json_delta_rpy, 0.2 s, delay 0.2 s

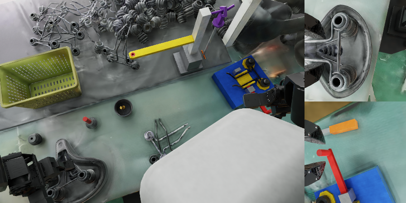R 201 -457 92, -7 -25 -96, 97 -26 0, 38. L 213 372 113, -8 -6 -99, -22 98 -4, 49. Camera 152 58 894, 27 -9 -96, -30 -95 0

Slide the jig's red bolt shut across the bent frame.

{"right": {"position": {"x": 0.0, "y": -0.3, "z": 0.2}, "rotation": {"roll": -0.2, "pitch": 0.3, "yaw": 0.1}, "grip": 0.00}, "left": {"position": {"x": -0.5, "y": 0.3, "z": 0.0}, "grip": 0.07}}
